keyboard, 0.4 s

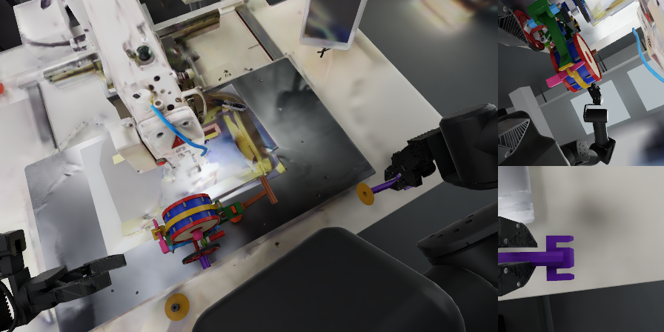R 403 715 256, 13 99 4, 38 -2 -92, 17. L -257 577 28, 96 2 28, 14 -90 -41, 87. Camera 757, 0 92 39, 100 0 0

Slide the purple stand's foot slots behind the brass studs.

R> a70 r72 s9 k4 q6 j5 x17 L> d39 r37 w24 i24 e15 j10 z5
